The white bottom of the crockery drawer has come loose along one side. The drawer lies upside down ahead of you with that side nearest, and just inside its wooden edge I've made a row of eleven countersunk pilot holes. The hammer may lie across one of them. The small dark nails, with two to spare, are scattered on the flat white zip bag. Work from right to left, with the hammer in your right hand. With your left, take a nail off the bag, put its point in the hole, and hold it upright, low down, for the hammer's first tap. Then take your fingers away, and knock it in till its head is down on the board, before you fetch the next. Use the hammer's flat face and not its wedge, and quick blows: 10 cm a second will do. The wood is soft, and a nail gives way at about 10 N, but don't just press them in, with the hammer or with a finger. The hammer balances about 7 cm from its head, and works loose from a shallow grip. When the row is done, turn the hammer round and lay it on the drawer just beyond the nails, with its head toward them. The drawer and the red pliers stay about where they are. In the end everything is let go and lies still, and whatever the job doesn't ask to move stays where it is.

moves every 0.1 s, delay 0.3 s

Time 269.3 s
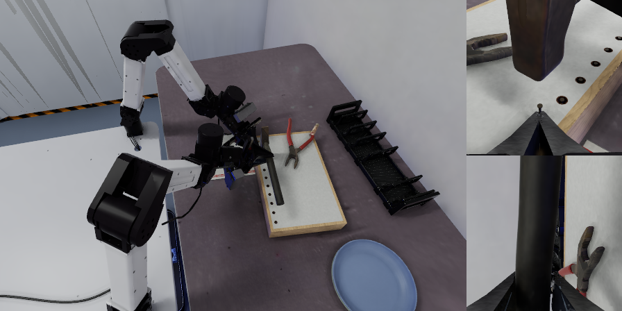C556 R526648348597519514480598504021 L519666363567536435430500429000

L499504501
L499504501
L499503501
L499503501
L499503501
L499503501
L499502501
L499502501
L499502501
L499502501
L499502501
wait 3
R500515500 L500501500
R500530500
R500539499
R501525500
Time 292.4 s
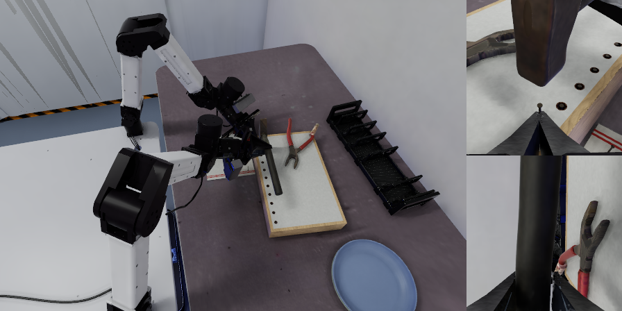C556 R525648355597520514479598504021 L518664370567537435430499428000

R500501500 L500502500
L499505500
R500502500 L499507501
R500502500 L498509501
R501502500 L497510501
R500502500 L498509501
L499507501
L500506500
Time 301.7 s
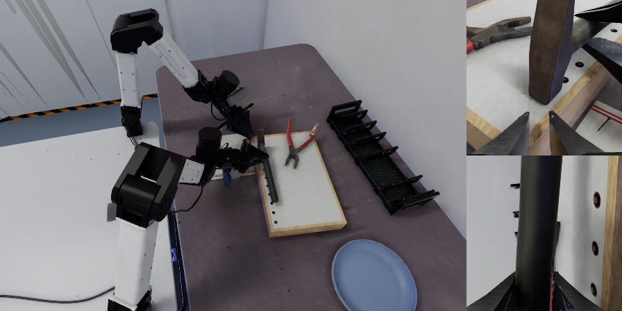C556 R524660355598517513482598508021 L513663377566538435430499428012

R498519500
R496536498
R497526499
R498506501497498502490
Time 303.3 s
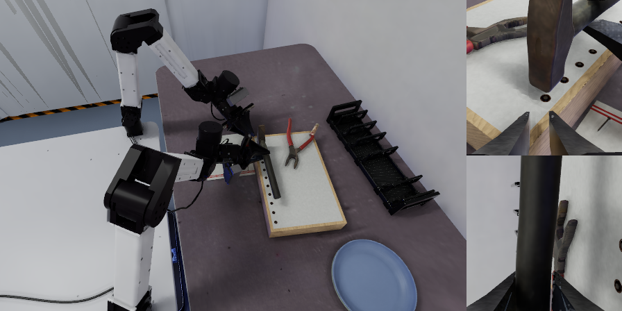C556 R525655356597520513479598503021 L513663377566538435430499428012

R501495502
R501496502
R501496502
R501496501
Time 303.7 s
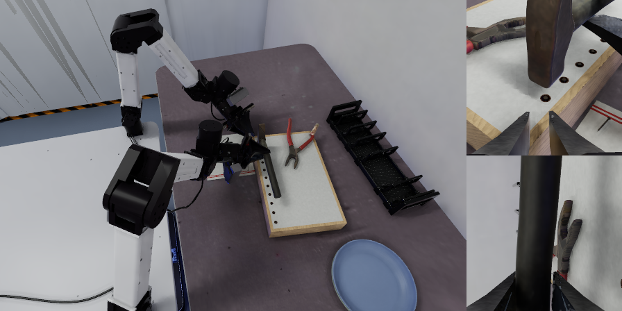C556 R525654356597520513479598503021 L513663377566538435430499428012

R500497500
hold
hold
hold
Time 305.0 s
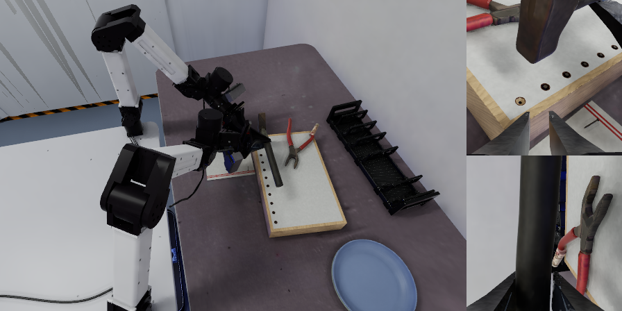C556 R525647362597520515479598504021 L509661379570549448452479415012

R499503498 L491504507494483517500
R499503499 L493502507494484516500
R499502499 L492502507494484516500
R499502499 L491503507495483516500
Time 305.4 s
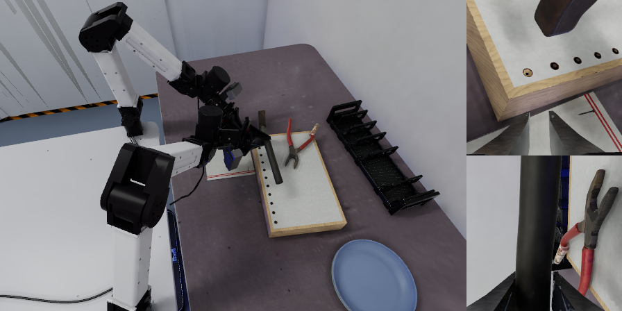C556 R525647362597520515479598503021 L505662380568559457472466410012

L491503506495483516500
L492502507495483516500
L491502507495483515500
L491503507495483515500
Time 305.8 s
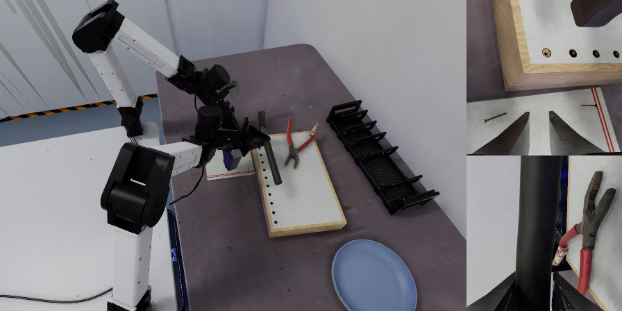C556 R524647362597520514479598504021 L502663382562570466501456410012

L491503507495483516500
L491503507495483516500
L490504506495483516500
L490504506495483516500
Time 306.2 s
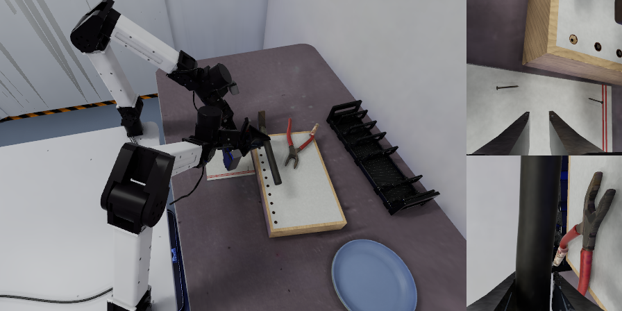C556 R524647362597520514479598504021 L500663384555579471523452415012

L491504506496484516500
L491505507496484515500
L491505507496483516500
L491505507496483516500
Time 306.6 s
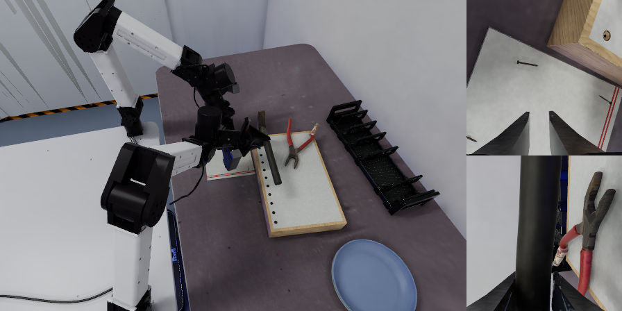C556 R524647362597520514479598504021 L497664385543586474548454426012

L491505507496483516500
L491506507496483516500
L491506507496483516500
L491506506496483516500
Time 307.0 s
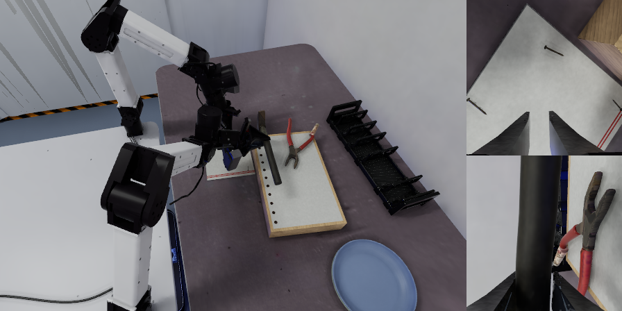C556 R524647362597520514479598504021 L494666386530592475569461439012

L491505505495483516500
L492506504495484516500
L492506504496484516500
L492507504496484517500
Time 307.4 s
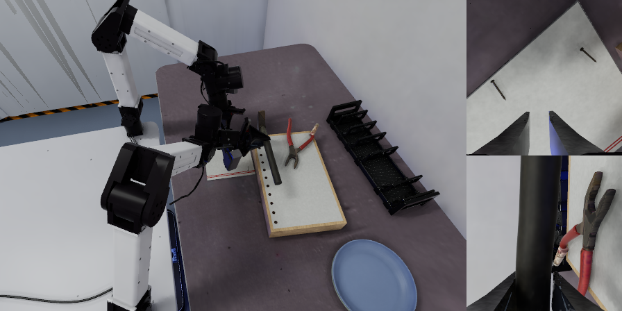C556 R524647362597520514479598504021 L491668388515595474588475459012

L492507504495483517500
L492508503497487513500
L494508503499492509500
L495508503499494506500
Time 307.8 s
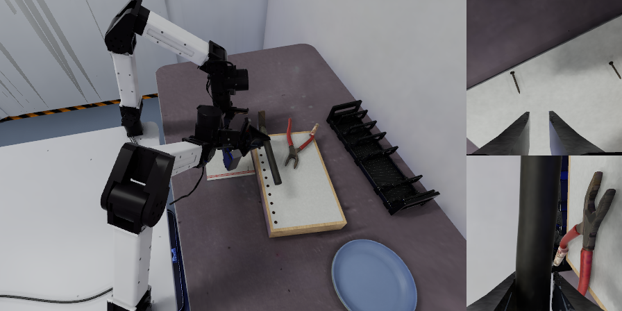C556 R524647362597520514479598504021 L490671389502595469597491478012

L496508503499494506500
L495508503499494506500
L495507502500496505500
L496503503501497503500
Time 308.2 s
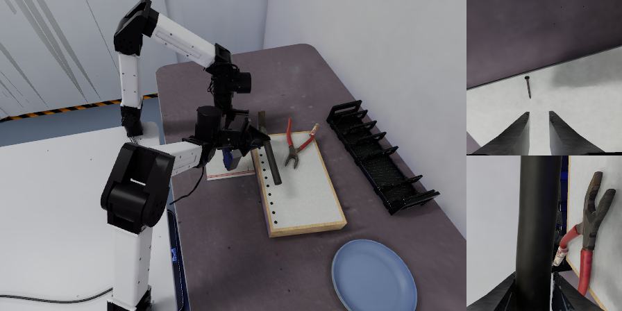C556 R524647362597520514479598504021 L489673389497594467599498486012

L497502502501498502500
L497502502
L496502502
L496502502
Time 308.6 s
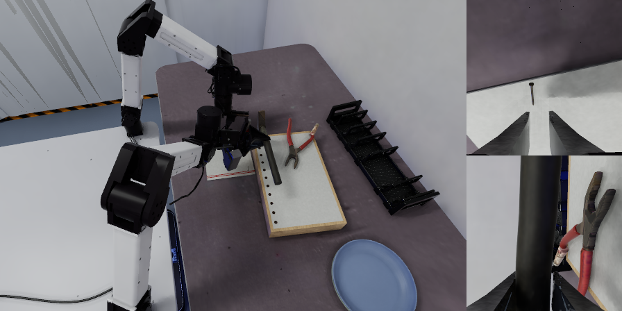C556 R524647362597520514479598504021 L489675389496594465599501489012

L497501502
L497501502
L498501502
hold
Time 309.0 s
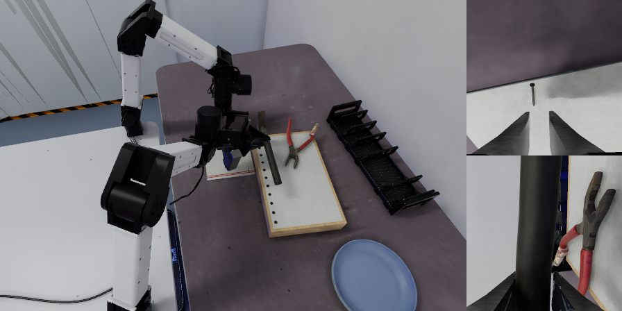C556 R524647362597520514479598504021 L489675389495594465600501490012

hold
hold
hold
L500506500
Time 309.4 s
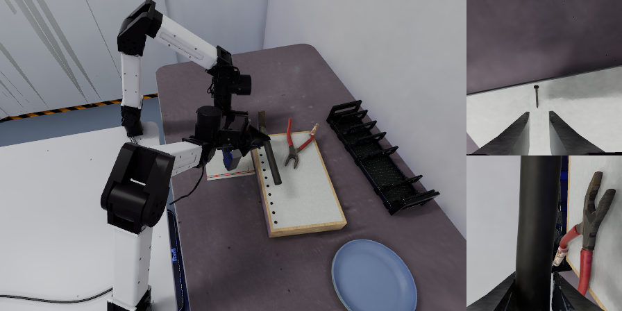C556 R524647362597520514479598504021 L488675390495594466600502491012

L500513500500499500500
L499515500
L499513501
L500507501
L501505501
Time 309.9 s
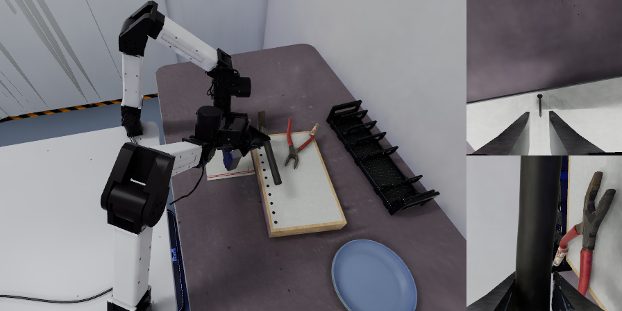C556 R524647362597520514479598504021 L487678390494594466600503491012

L501505501501500500488
L500504501501500500488
L500505501
L500505501
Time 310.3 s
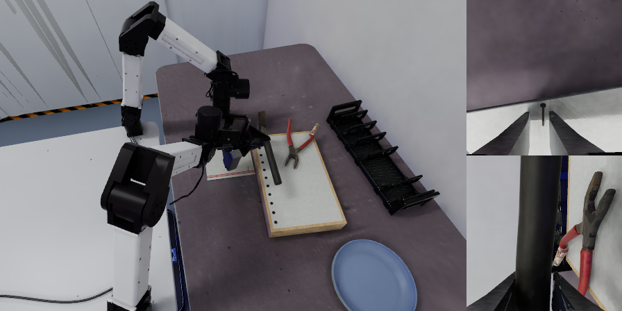C556 R524647362597520514479598504021 L487679389495593465600502492003

L500505501
L501504501
L504492501503504496500
L507479501504508493500
L508478500505513488500
L507484499505515486500
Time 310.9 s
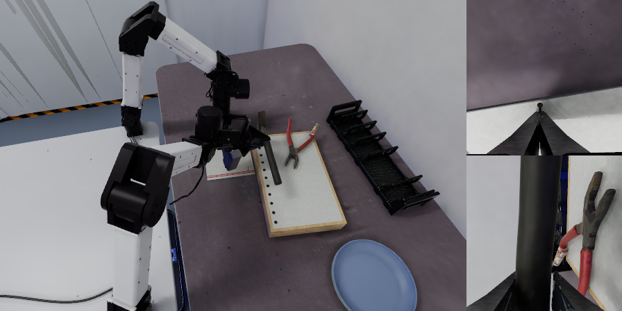C556 R524647362597520514479598504021 L487679390495594465600502492000

L506491499506516485500
L507492499506516484500
L509492499506517484500
L510492499506517483500
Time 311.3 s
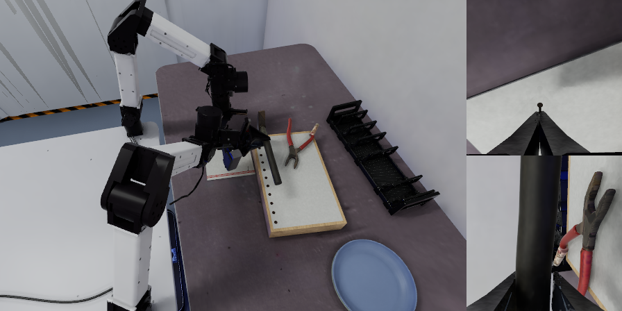C556 R524647362597520514479598504021 L489672390505596472596488475000

L510492499506517483500
L510491498506517483500
L511492498506517483500
L512492498506517483500
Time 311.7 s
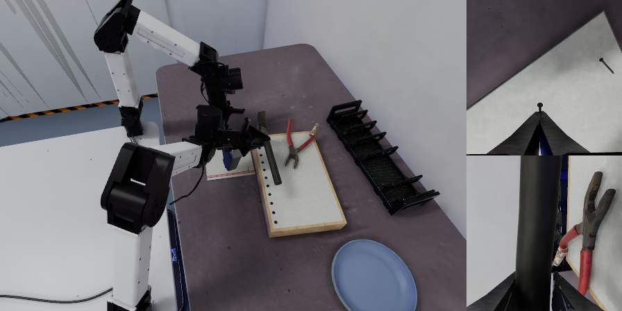C556 R524647362597520514479598504021 L491669389517596476587474459000

L513492498506517483500
L513492498506517482500
L513492497506517482500
L514491496506517482500
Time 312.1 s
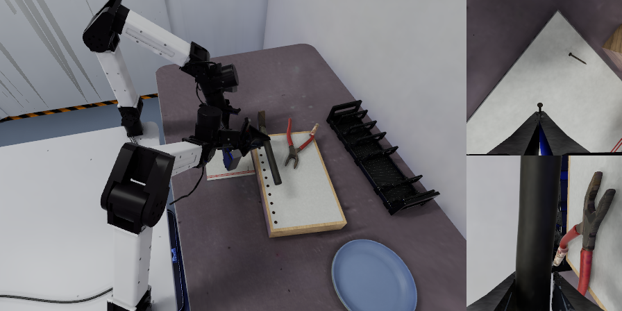C556 R524647362597520514479598504021 L493667389532592478569461439000

L514491496505517482500
L514491495505518482500
L514490495505518482500
L514490495505517481500
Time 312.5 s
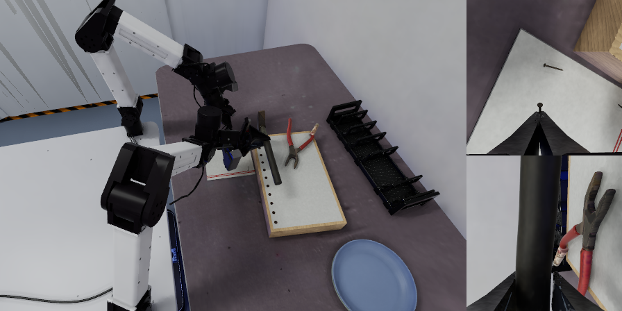C556 R524647362597520514479598504021 L496665389544587477548455424000

L514490495505517481500
L514490495506518481500
L514490495506518481500
L514490494505518481500
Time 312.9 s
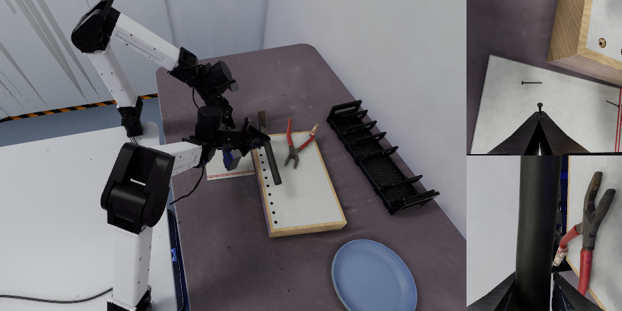C556 R524647362597520514479598504021 L499664388554580473527454415000

L514491494505518481500
L513491494506518481500
L513491493506518481500
L513491493505518481500
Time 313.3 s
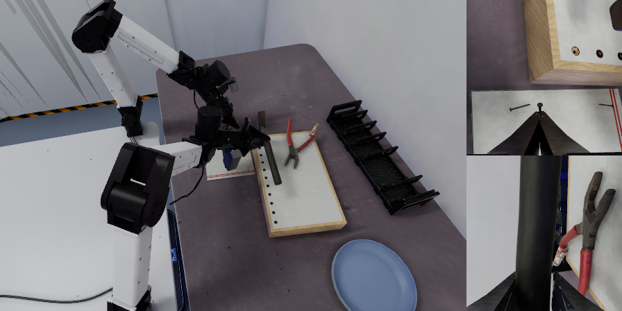C556 R524647362597520514479598504021 L502663387563571467501457410000

L512491493505518481500
L511491493506518480500
L510492492506518480500
L510492493506518480500
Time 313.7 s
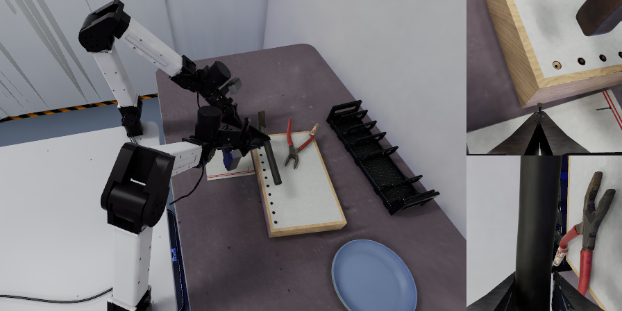C556 R524647362597520514479598504021 L506663386568561458476465410000

L509492493505518480500
L509492492505518481500
L510493491506518481500
L511493491506518480500
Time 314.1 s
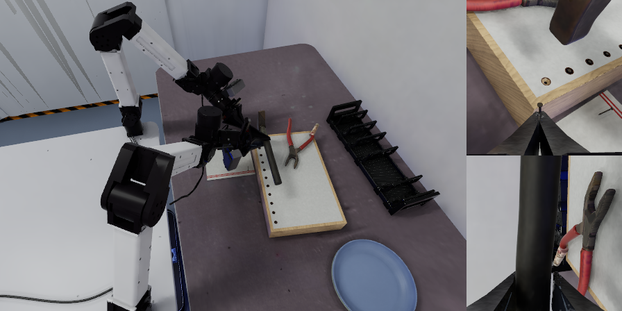C556 R524647362597520514479598504021 L509663385569550449453478415000

L512494490504513485500
L511494489502508490500
L510494488500504494500
L508495490500503495500
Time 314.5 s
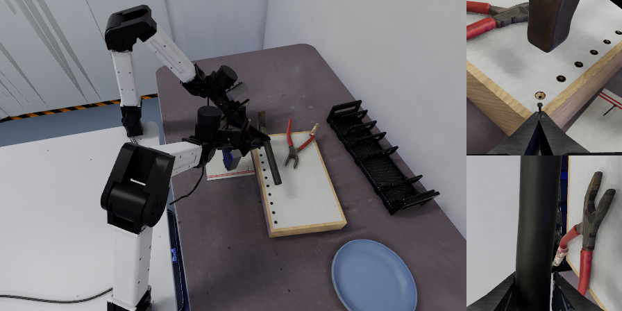C556 R524647362597520514479598504021 L512664383567542439435493424000

L508496492500502496500
L508496493500502496500
L508496492500502496500
L507496493500502497500
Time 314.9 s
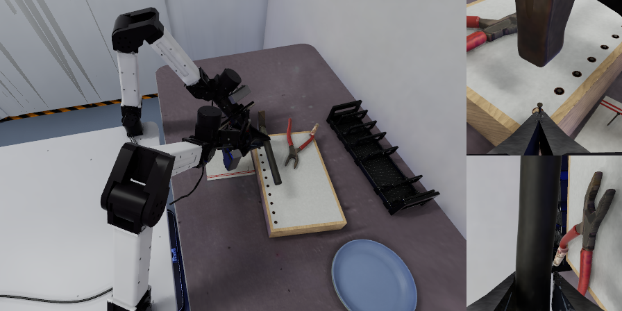C556 R524647362597520514479598504021 L515664380566540437432497427000

L505495495499502497500
L503495497499502497500
L503495497499502497500
L502494497499502497500
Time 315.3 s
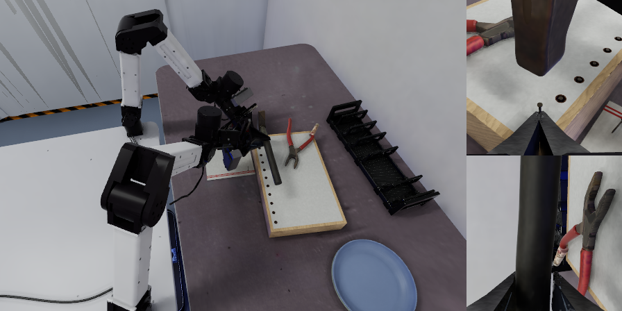C556 R524647362597520514479598504021 L516665378566539436431498427000

L502494497500502497500
L501495497
L500497498
L500498498
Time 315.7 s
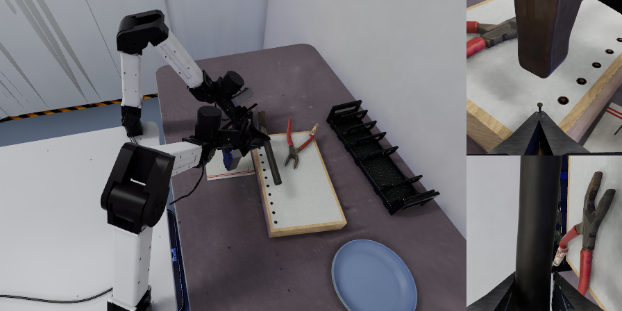C556 R524647362597520514479598504021 L517664378566539436431499428000

hold
hold
hold
hold
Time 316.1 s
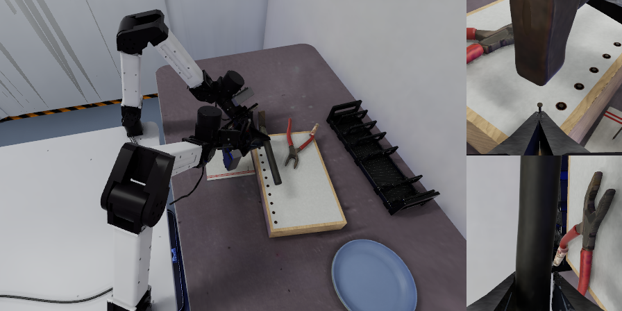C556 R524647362597520514479598504021 L517664377566538435430499428000

R500501500 L500503500
R500502500 L499505501
R500503500 L499508500
R500503500 L498510500
R500502500 L498510501
R500502500 L498508501
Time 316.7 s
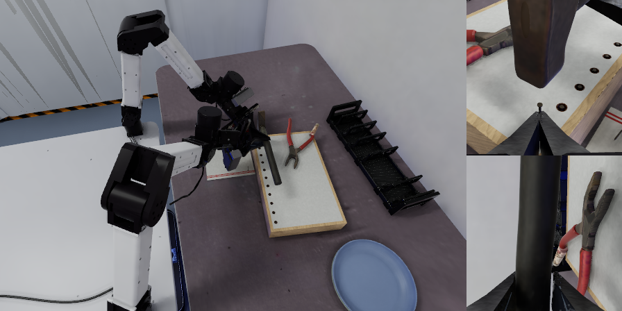C556 R524647362597520514479598504021 L517664377566537435430500429000

L499507501
L499507500
L499505501
L499504501
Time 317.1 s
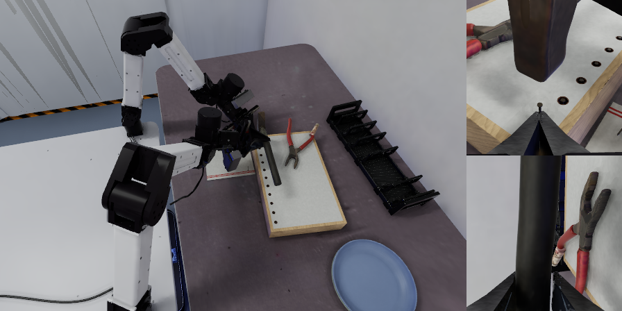C556 R524648362597520513479598504021 L517666377566537435430501429000

L498504501
L498504501
L498504501
L499504501
L499504501
L499504501
L499503501
L499502501
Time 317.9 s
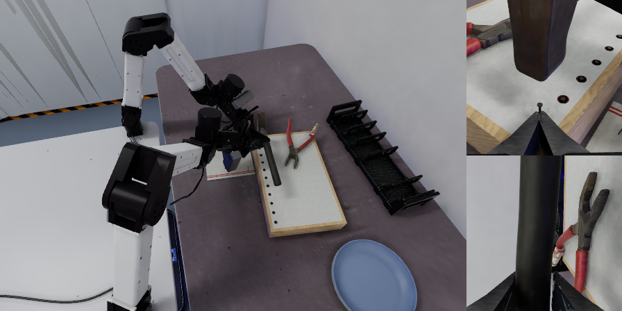C556 R524648362597520514479598504021 L517667377566537435430501429000

L499503501
L499502501
L499502501
L499502501
R500515500 L500502500
R500530500
R500539499
R501526499
R500521499497499501490
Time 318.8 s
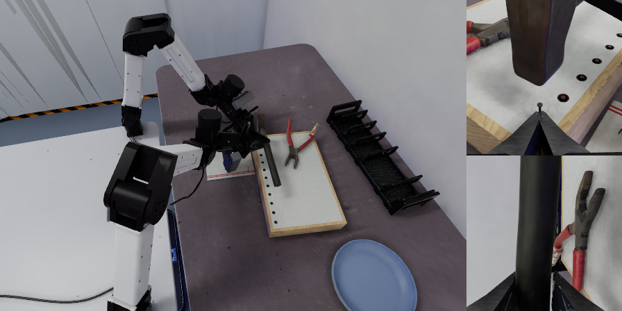C556 R524654362597520514479598504021 L517667377566537435430501429000

R499504499494498502490
R499488499492498503490
R499476499492498503490
R498478503496498501490 L500499500499500500514
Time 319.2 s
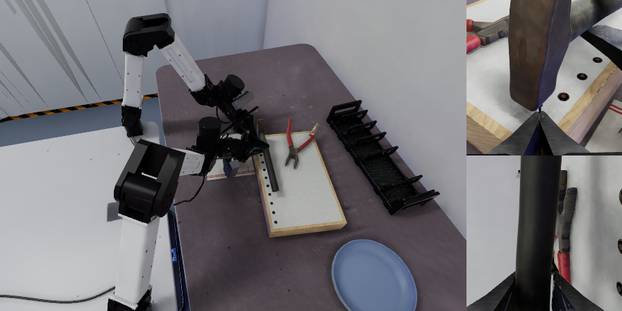C556 R525656362598516513482598512021 L517667377566537435430500429000

R496484506 L500498500499500500512
R496494505 L497494505500499500508
R498497503 L495490512
R502496502 L490488518
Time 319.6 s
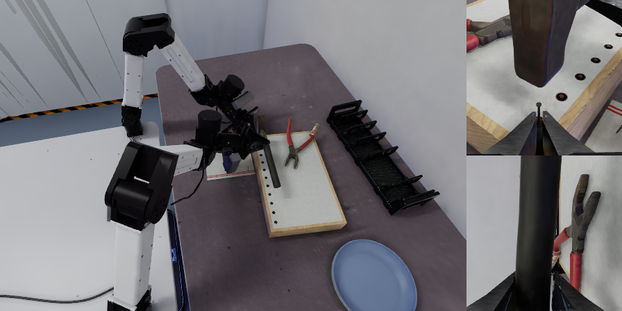C556 R524650362597519513480598505021 L517667377566537434429499429008

R504496503 L487486519501502497500
R502512501 L492486509500503495500
R499528499 L498489500500504495500
R497538498 L502490496500504495500
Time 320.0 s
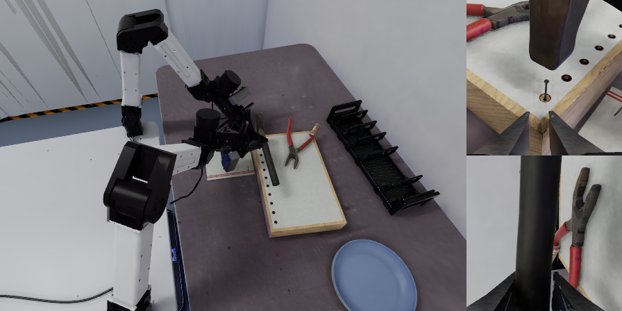C556 R523650363597520514480598504021 L513666383567540437433496426012

R499508500 L503489496500503494500
R501485502496499502490 L504488497500503494500
R502475502495499502490 L504488497500503494500
R501494501 L503491497500502496500
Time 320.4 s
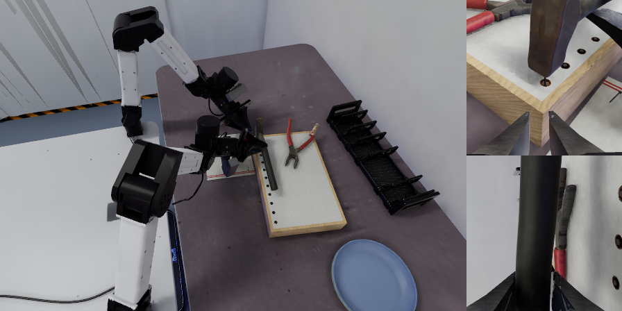C556 R523656363598517513482598509021 L511666385566541437432496427012

R499518500 L503494498500501497500
R497537498 L502496499
R499511499 L501498499
R501485501496498502490
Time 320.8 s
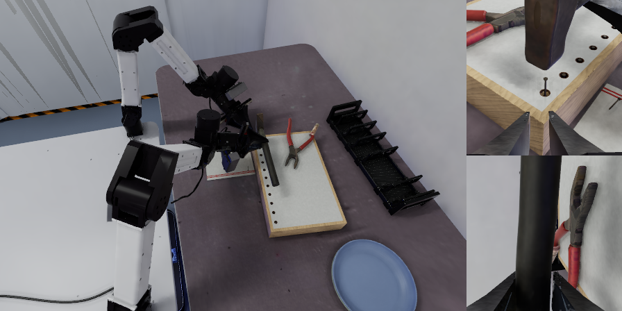C556 R523653363597519513480598506021 L512664384566538435431498428012

R503475502494498502490
R502493502
R499518500
R497537497
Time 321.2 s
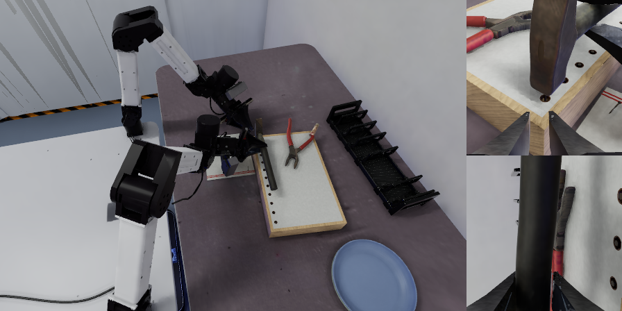C556 R523653363597520513480598504021 L512663384566537435430499428012

R499511499
R501485501496498502490
R502475502495498502490
R502493502
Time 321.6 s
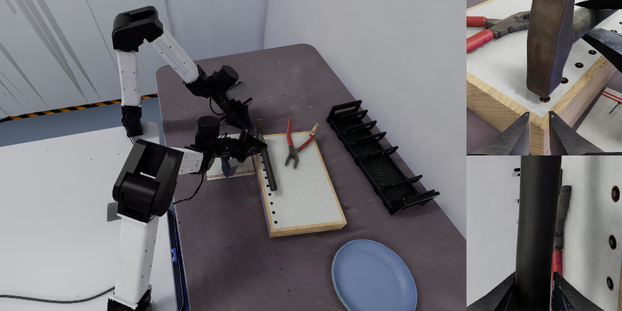C556 R523657363598517512481598509021 L512663384566537435430499428012

R499517500
R497537498
R499511499
R502484501496498501490
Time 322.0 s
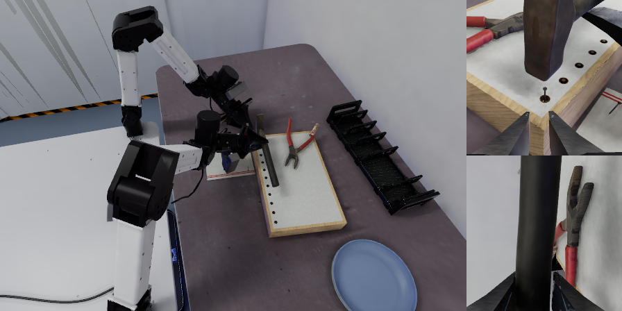C556 R523653363597519513480598506021 L512663384566537435430499428012

R503474502495498502490
R502493502
R499518500
R496538498
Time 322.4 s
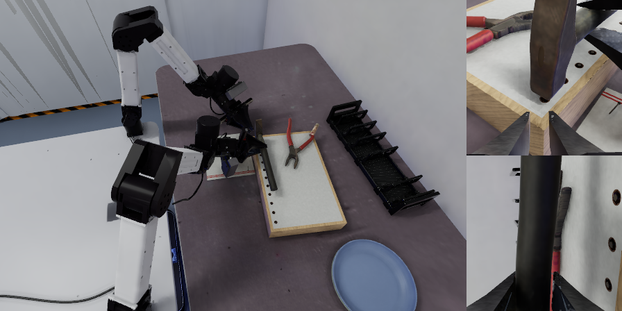C556 R523656363597519513480598505021 L512663384566537435430499428012

R499511499
R501484502496498501490
R503474502495498502490
R502493501
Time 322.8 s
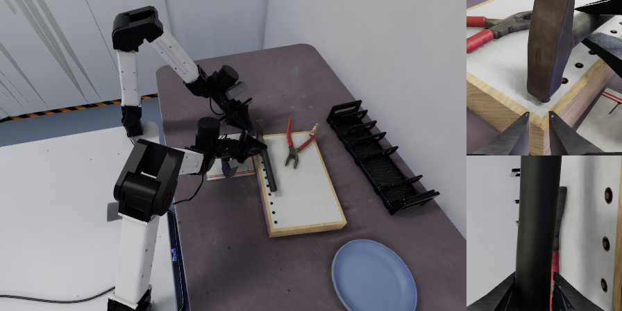C556 R523658363598518512481598509021 L512663384566537435430499428012

R499518500
R497537498
R499511499
R502484501496498501490
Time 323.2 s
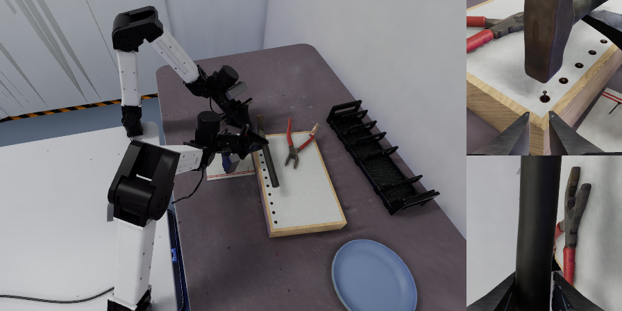C556 R524656363597519513480598506021 L512663384566537435430499428012

R503474502495498502490
R502492501
R499517500
R496537498
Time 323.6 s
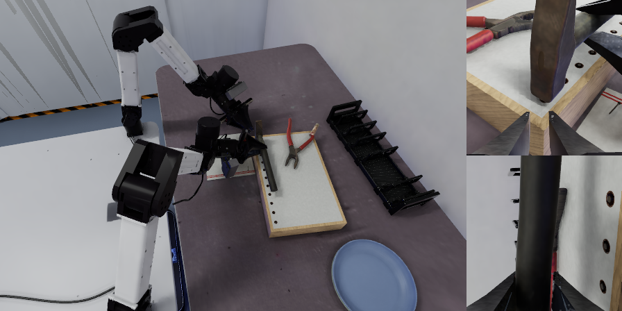C556 R523657363597519513480598504021 L512663384566537435430499428012

R499512499
R502484502497498501490
R503474502495498502490
R502492501
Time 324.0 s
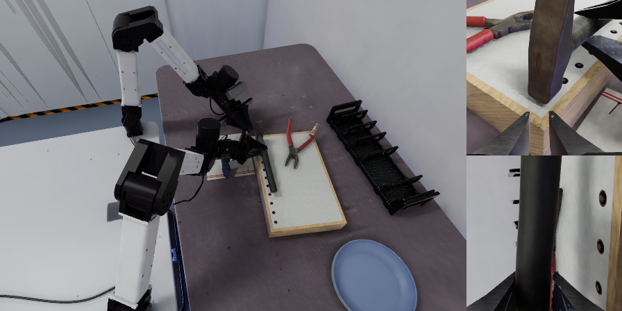C556 R523659362598518513481598508021 L512663384566537435430499428012

R499517500
R497537498
R499511499
R501484501497499501490
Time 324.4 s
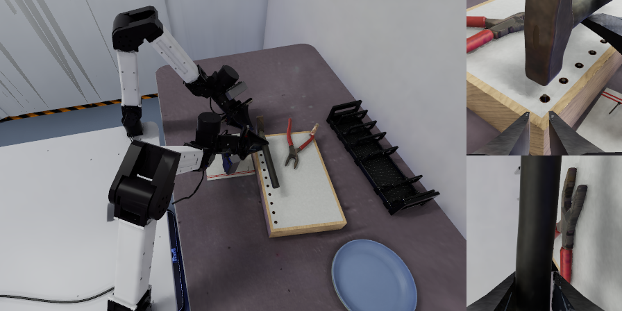C556 R524656363597519513480598506021 L512663384566537435430499428012

R502474502496498501490
R501492502
R499517500
R497537498
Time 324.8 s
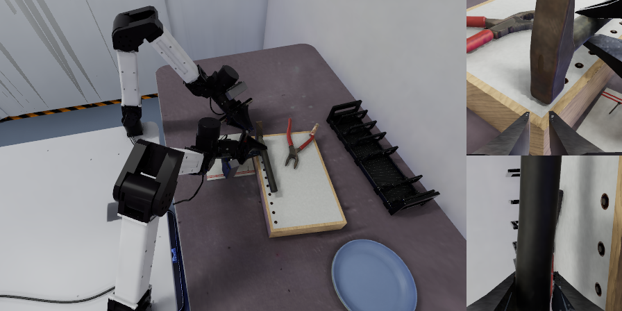C556 R523657362597520513480598505021 L512663384566537435430499428012

R499512500
R502484502496499502490
R503473503495498502490
R501492502
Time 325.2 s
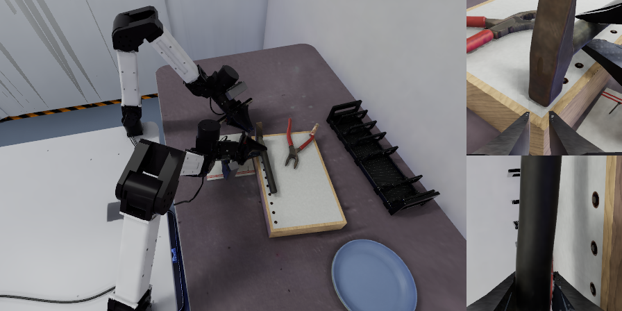C556 R523660362598517513482598509021 L512663384566537435430499428012

R499517500
R497534498
R497526498
R499506501496498501490
